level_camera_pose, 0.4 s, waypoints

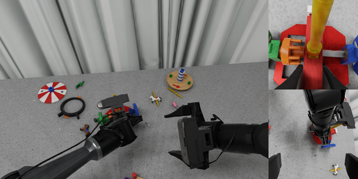R 97 435 234, -64 67 38, -11 -57 81, 84. L -51 614 386, -11 78 61, 96 -7 26, 22. Camera 654, 0 75 66, 100 0 0
R524609309436567538489443581084 L487654347489578561596493526022

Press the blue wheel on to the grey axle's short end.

R524608313436565542493441581085 L483655346479577561595500532000
